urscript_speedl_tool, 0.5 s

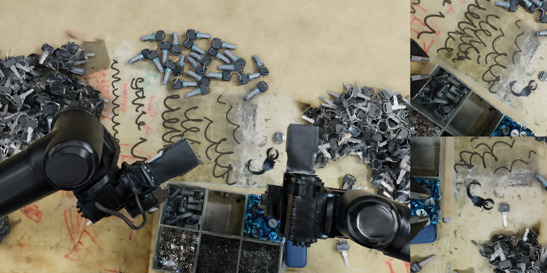R 139 951 141, -1 98 20, 99 3 -11, 22. L -91 957 166, 23 95 21, 49 7 -87, 16. Camera 1073, 0 96 27, 100 0 0

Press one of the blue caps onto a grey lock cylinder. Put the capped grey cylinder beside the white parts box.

speedl(in_tool([-0.061, -0.019, 0.004, -0.02, -0.24, 0.04]), a=5) # right
rq_move(203) # right
speedl(in_tool([-0.011, 0.062, 0.010, -0.13, -0.20, 0.15]), a=5) # left
rq_move(217) # left
